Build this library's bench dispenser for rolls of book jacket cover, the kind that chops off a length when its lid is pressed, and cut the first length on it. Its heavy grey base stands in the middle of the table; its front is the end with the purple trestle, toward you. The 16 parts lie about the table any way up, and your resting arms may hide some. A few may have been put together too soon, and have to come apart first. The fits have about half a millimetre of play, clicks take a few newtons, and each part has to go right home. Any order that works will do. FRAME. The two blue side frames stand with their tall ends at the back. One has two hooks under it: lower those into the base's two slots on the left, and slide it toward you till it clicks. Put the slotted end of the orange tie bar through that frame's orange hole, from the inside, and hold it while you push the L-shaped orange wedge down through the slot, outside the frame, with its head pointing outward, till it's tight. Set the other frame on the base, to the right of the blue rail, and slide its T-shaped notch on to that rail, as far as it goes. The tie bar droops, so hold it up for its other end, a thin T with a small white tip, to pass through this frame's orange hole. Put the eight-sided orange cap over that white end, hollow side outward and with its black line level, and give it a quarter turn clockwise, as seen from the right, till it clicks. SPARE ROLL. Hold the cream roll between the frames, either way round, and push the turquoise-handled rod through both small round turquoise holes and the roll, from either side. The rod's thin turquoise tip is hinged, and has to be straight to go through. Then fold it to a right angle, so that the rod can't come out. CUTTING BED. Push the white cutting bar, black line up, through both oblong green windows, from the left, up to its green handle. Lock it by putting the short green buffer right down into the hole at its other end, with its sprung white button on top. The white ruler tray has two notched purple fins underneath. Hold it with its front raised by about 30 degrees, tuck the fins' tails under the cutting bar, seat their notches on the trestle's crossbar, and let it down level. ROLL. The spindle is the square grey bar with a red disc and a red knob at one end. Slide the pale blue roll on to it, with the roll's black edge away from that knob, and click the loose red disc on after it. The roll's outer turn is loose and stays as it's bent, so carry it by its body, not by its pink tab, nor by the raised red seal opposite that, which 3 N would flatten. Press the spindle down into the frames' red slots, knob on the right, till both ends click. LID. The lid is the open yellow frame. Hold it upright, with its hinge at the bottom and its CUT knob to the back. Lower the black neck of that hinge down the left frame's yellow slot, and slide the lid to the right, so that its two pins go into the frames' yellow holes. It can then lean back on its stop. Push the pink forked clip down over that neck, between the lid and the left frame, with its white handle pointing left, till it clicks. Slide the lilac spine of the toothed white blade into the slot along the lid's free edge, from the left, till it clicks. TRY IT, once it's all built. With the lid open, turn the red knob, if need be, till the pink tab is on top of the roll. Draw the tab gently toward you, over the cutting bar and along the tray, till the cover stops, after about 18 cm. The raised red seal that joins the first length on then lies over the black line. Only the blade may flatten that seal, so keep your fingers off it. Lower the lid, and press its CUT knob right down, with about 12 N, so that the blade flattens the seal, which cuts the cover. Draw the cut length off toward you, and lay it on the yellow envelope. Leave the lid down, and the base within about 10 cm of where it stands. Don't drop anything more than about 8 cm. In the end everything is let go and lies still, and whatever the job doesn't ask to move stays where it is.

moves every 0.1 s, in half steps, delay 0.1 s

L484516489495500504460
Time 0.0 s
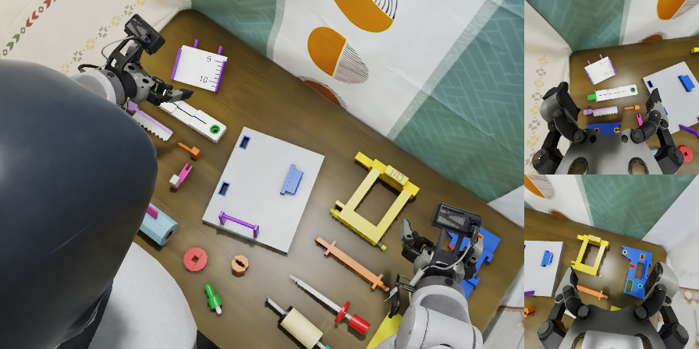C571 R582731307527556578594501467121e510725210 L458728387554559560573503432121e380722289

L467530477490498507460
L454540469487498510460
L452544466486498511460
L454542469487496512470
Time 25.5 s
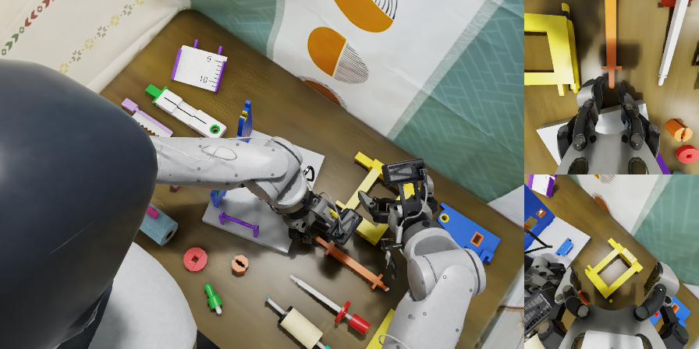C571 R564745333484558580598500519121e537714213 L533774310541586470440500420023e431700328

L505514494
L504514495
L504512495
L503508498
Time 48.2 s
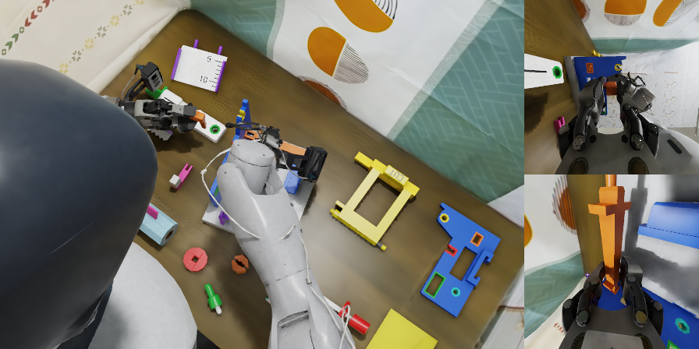C571 R509767365522579557470561427026e522715254 L468749373600500501500400501018e379720304

R486500505
R492498503
R496498501
R496498501
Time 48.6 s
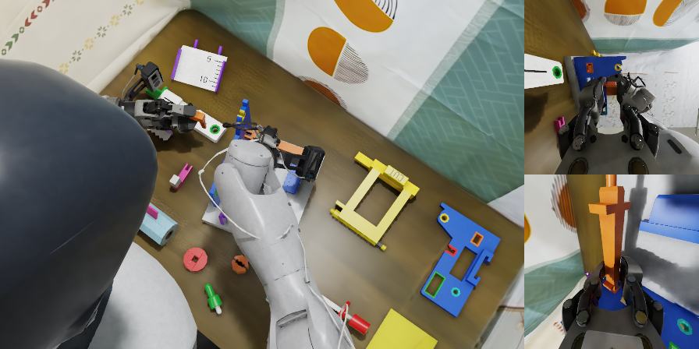C571 R507767366522579558471562427025e521715254 L468749373600500501500400501018e379720304

R496498501
R494498502
R496498501
R496498501
R496498501
R497500502
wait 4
R499498498497500500490
hold
hold
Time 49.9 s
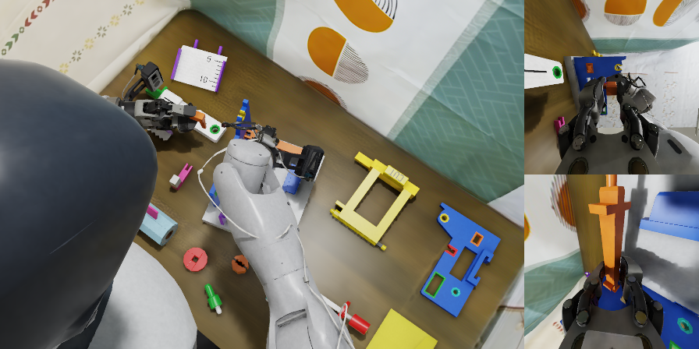C571 R507767366522579557471561426026e521715255 L468749373600500501500400501018e379720304

R501498502
R501500502
hold
R501502502
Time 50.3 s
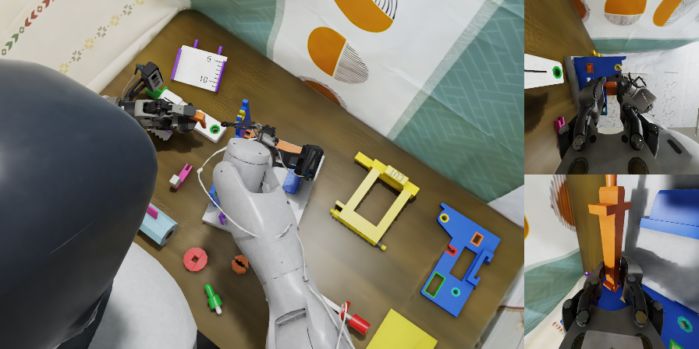C571 R507767366521579557471561426025e521715255 L468749373600500501500400501018e379720304

hold
R503502500
R502504499
R502502499
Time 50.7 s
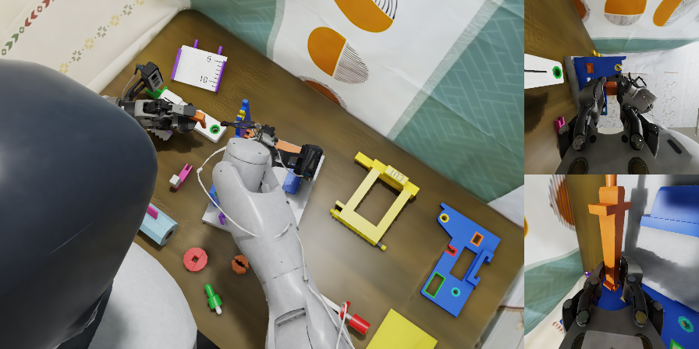C571 R506767366521579557471561426025e521715255 L468749373600500501500400501018e379720304

R502500496
R502500499
hold
hold
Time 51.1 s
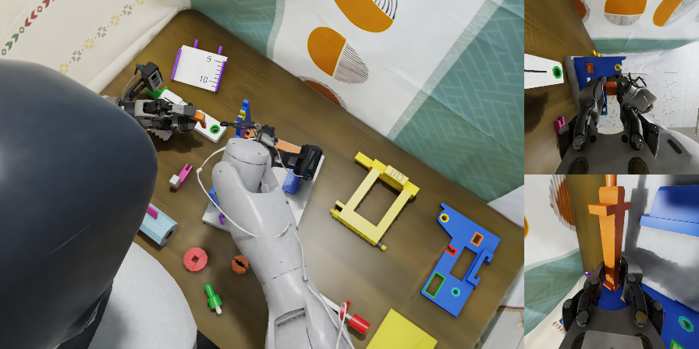C571 R506767366521579557471561426025e521715255 L468749373600500501500400501018e379720304

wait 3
R497502502
R491502504498500501490
R491502504
R491502504
R491502504
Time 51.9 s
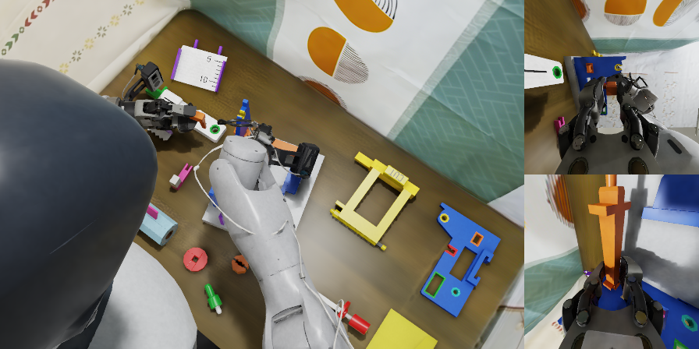C571 R504767367521580557471560426025e519715256 L468749373600500501500400501018e379720304

R491502504
R494502502
hold
hold
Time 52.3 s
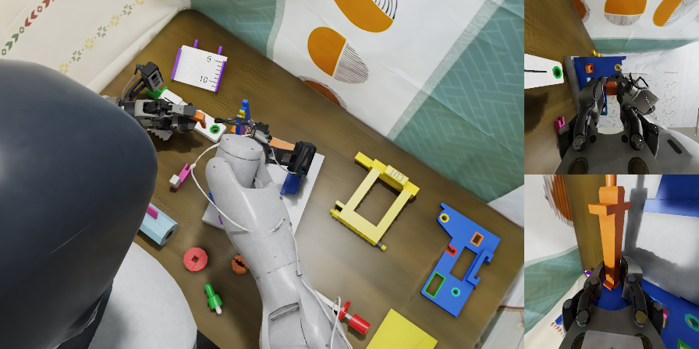C571 R503767367521580557471560426025e519715257 L468749373600500501500400501018e380721304

hold
L526484501502502496490
L548466501507506492490
L565466496505506494490
L559478495
L552486493
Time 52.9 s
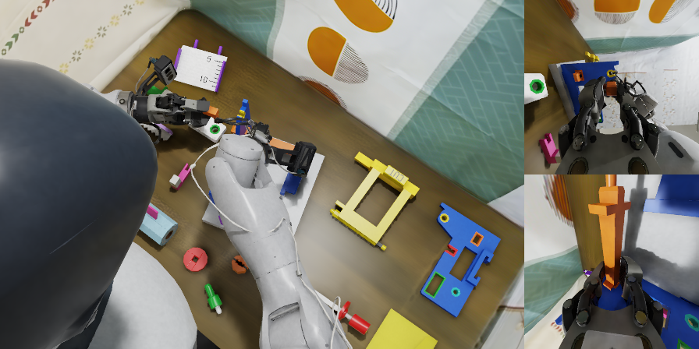C571 R503767367521580557471560426025e519715257 L479743373600497499497400498018e384721306

L539488495499502498490
L528504497496500501490
L519518498495498504490
L515522496495498504490
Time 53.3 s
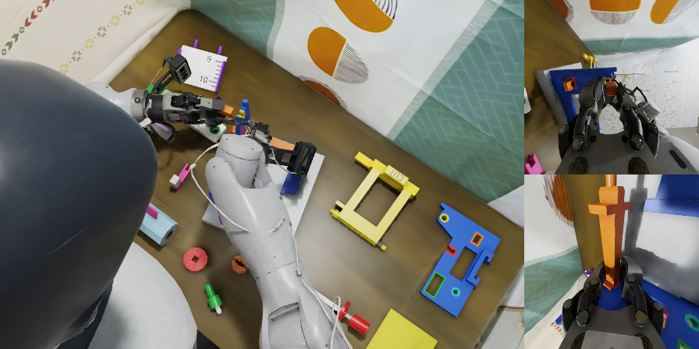C571 R503767367521580557471560426025e519715257 L485743373600498499498400499018e387721307

L513516498
L510514497497498502490
L509514498
L509514496
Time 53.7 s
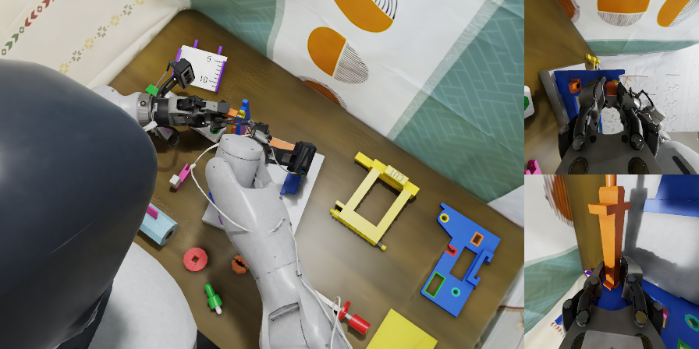C571 R503767367521580557471560426025e519715257 L486746373600499500499400501018e389721307

L509516496
L505510496
L503504498
hold
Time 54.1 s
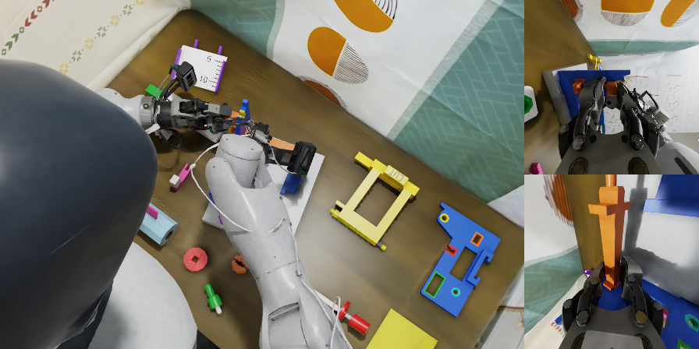C571 R503767367521580557471560426025e519715257 L487748373600500500500400501018e389721307

hold
hold
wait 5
L503504498497498502490
L505510496
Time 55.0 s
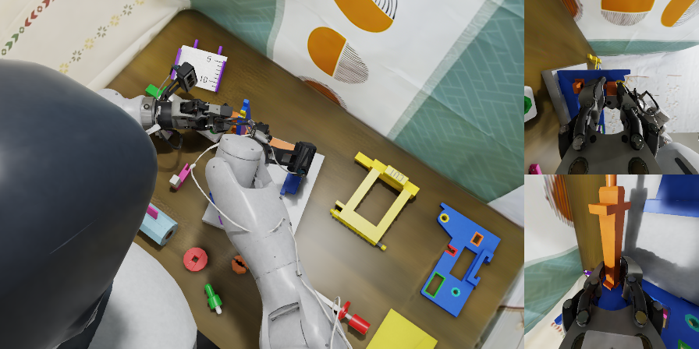C571 R503767368521580557470561426025e519715257 L488748373600500501500400502018e390721307

L502506496
L500506497
hold
hold
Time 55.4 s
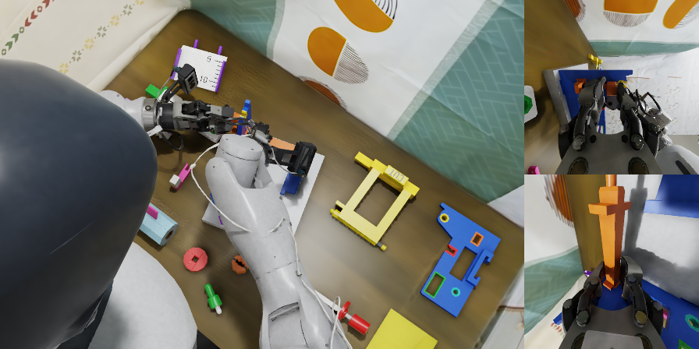C571 R503767368521580557470561426025e519715257 L488749372600501501500400502018e390722306

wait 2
L502504499
L502508499
L502512499
L500512497500502500490
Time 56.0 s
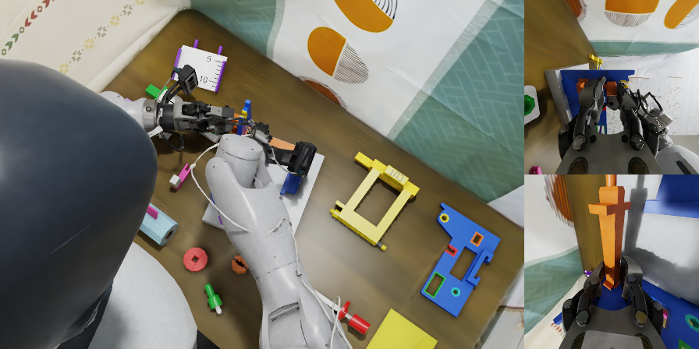C571 R503767368521580557470561426025e519715257 L488751372600500502500400502018e390721307

L500506497
hold
hold
hold
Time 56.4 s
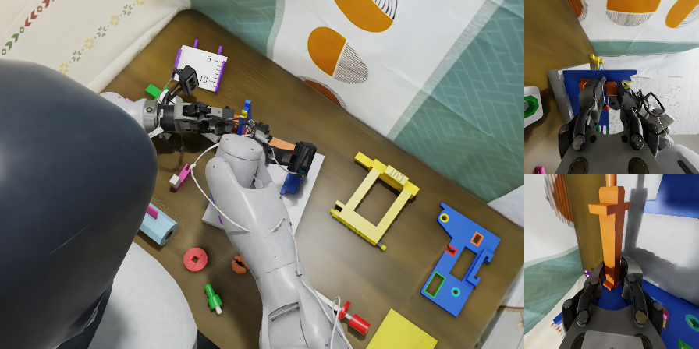C571 R503767368521580557470561426025e519715257 L488751372600500501500400502018e391721307

L500508497
L500512497
L500516497500502503490
L503516498
L502510496
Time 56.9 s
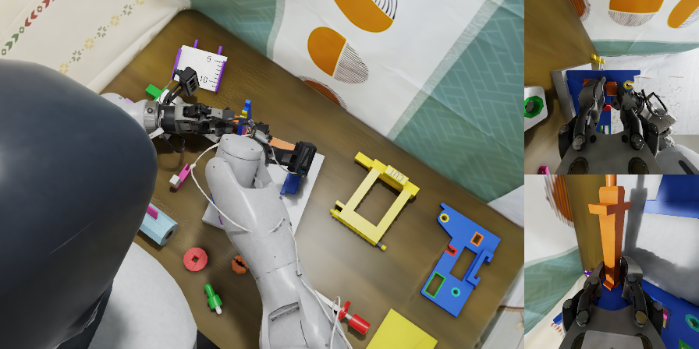C571 R503767368521580557470561426025e519715257 L488754373600501501501400502018e391721308

L500504497
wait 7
L500500497
L500500497498500501514
L500500497498500501509
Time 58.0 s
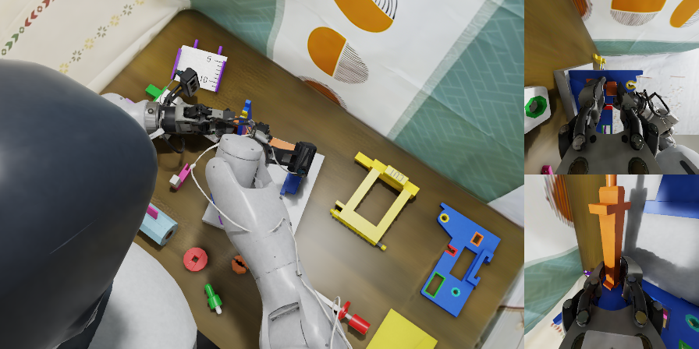C571 R503767368521580557470561426025e519715257 L488754372600502500502400502020e391721308

L500498500499500498506
L498496507
L498496507
L498496507
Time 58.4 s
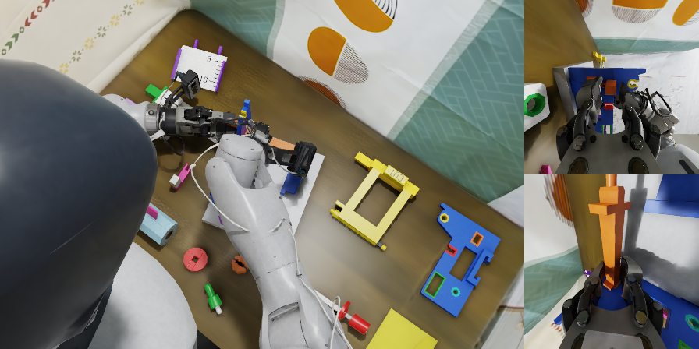C571 R503767368521580557470561426025e519715257 L488754371600502499502400503027e391721308

L499496506
L500498503
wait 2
R500500500 L494500502
R503500500 L488500501
R503500500500500500514 L470498500501502502500
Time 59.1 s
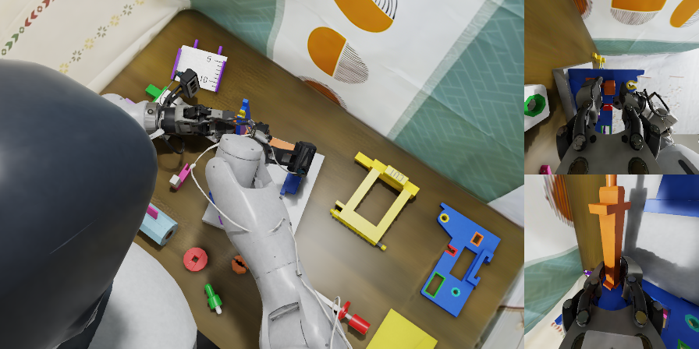C571 R503767368521580557470561426025e519715257 L488753372600501500501400503027e390721308

R503500500500500500514 L452498499501502504500
R502496496499500498512 L459488499504508512500
R507490492 L475478497506514518500
R500472480 L498468497510520523500
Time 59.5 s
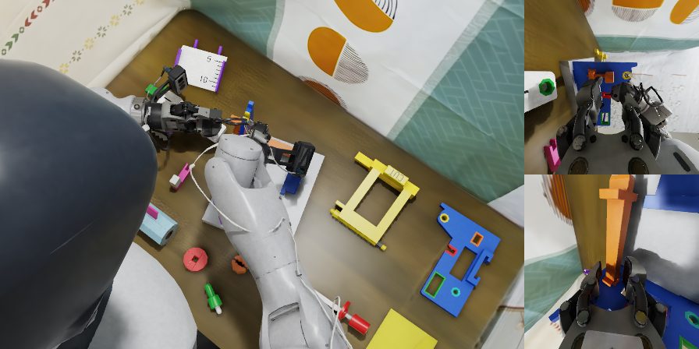C571 R502766367520580557471560425038e519715256 L481750372600508495508400501027e385720309

R499456468 L510470493512522526500
R498444464 L515472496513522523479
R501442459 L512480496510520523479
R503452468 L510488497509516518489
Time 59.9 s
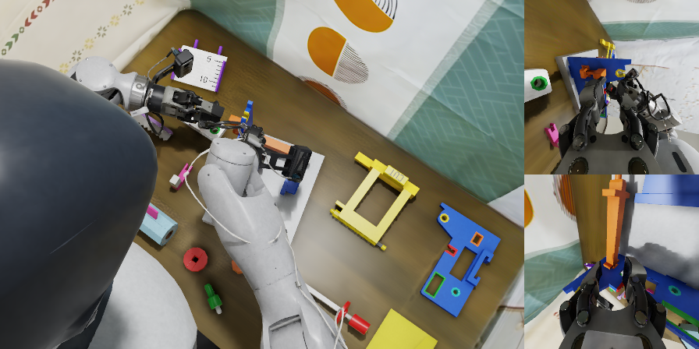C571 R499756360520580556471560425038e521717252 L483745371595527481526404492004e383717316

R529464468506494498500 L510490497509516518500
R552466463508488497500e572486453 L512494496508520524500e497472555
R554480472504494495500e565480466 L509494498508514517500e492474546
R563488480506492491500 L506498498506512515500
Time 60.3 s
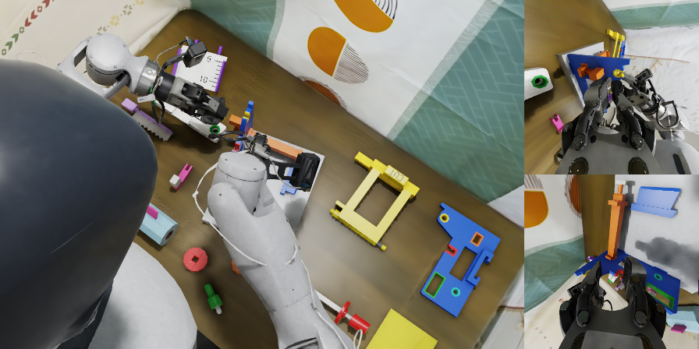C571 R504750353517578560476562425038e529716244 L485743371588540473536408483001e383714325

R570492480510484493500 L506506495506514518500
R591492474508484491500 L510500500508516517500
R595492473507486490500e584446442 L509504498506516518500
R595490476509486488500e578438444 L509508498507516520500e509466548
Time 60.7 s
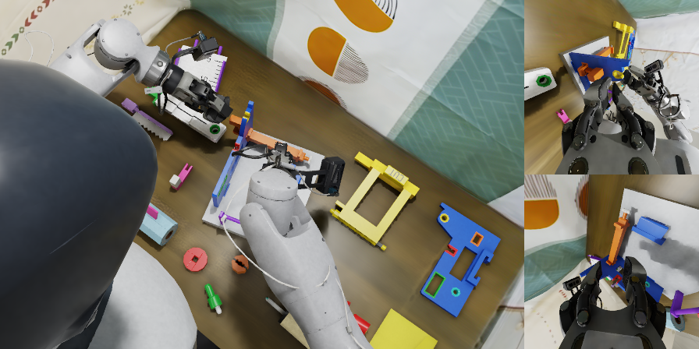C571 R514749349508574567487567427038e542709234 L487743370579551466545414476001e385709332

R595492476509484488500 L507508500507516520500e509462548
R593492474508484491500 L504516502508516521500
R593492474510486490500 L507518500507514520500
R593492474509486488500 L509518498506514518500
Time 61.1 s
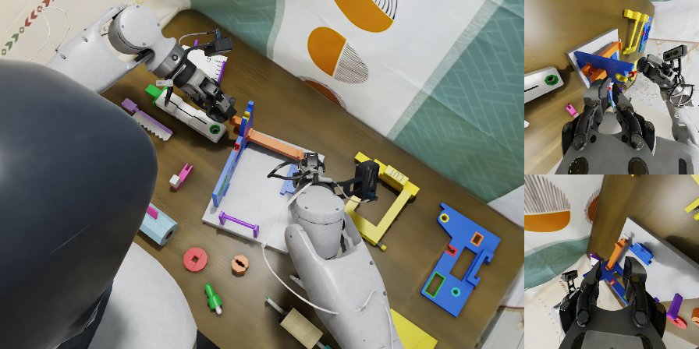C571 R529747345501568573501573432038e553698224 L489746370567563461553422466001e389703340

R592494473507484490500 L506522498504512515500e520470530
R595492473508486491500 L504524499504508512500e513472528
R595494473508486491500 L498530501504508512500
R591496474507486490500 L500522500502506506500
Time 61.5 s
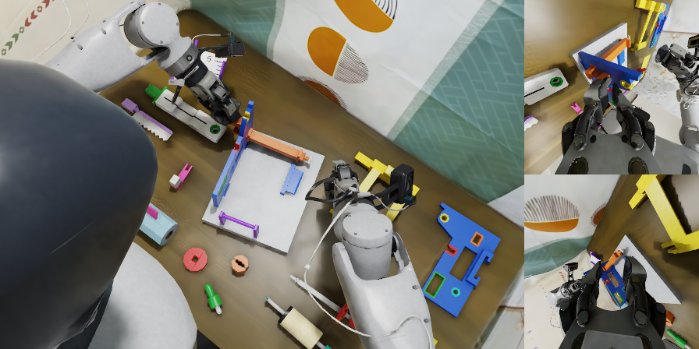C571 R542746340492563577513577438038e559689215 L490750370559569459557428460001e393699344

R583494477506488491500 L499516498
R571494481507490492500 L497516500
R559494485505494494500 L497514500e494486512
R544498489502498493500 L497512500e491484514
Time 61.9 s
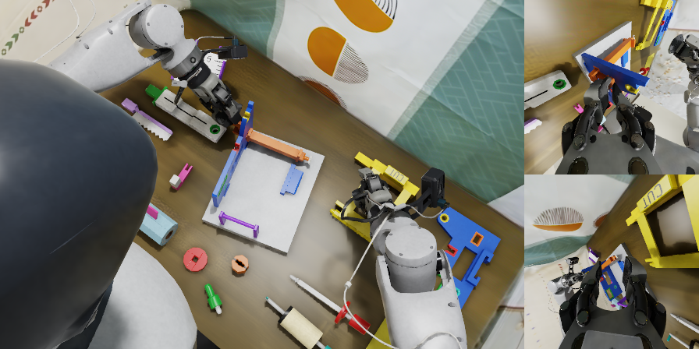C571 R554745336486560579521579443038e560684210 L491752369559569458557428460001e395698345

R538496494504496495500 L492510503
R532496493502496496500 L494506502
R537496492502498496500 L496504501
R529494495504498495500 L496504501
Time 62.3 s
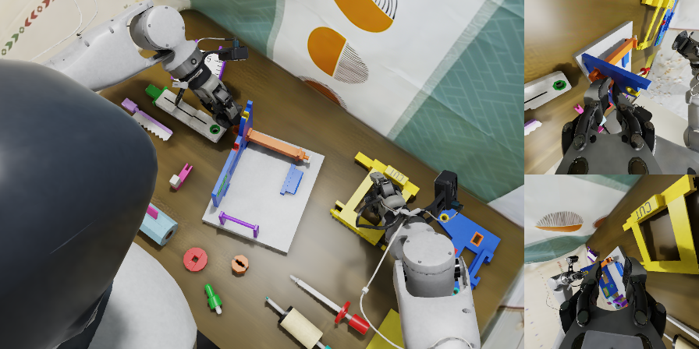C571 R558745334483559579524580445038e561682209 L491752370558570458557428460001e394696346

R531496494504500495500 L497504500e494488509
R526496495502498496500 L497504500e493486510
R528498494 L497502502
R526496498502500496500e498506497
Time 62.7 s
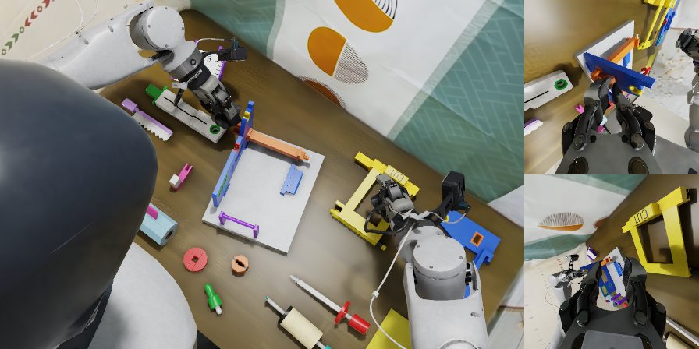C571 R561745333482558579526580446038e561682209 L490753370557570458557429459001e393695347

R519496498e498506497
R513496500 L500500500500500500505
R511496502
R511496502
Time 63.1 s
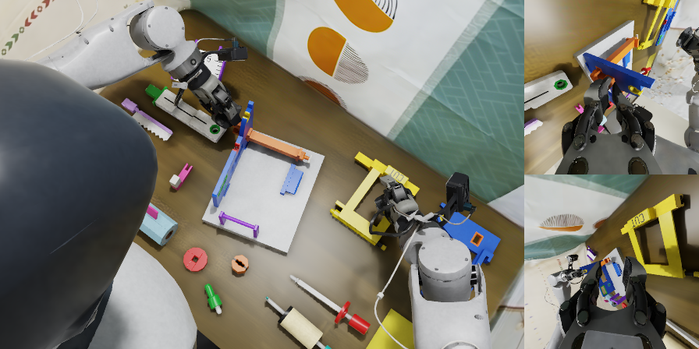C571 R562745333482558579526580447038e561682209 L490753370557570458557429459001e393695347

R511496502
R508496501
R506498501
R504500499
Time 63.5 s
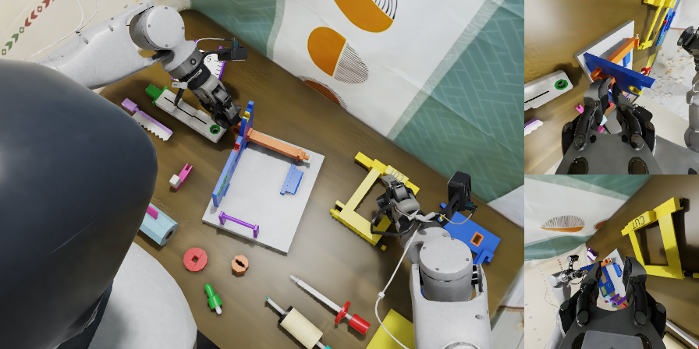C571 R563744333483558580527581447038e561682209 L490753370557570458557429459001e393695348

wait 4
L502504499
L503508500
L504510499
L504510499501498502500
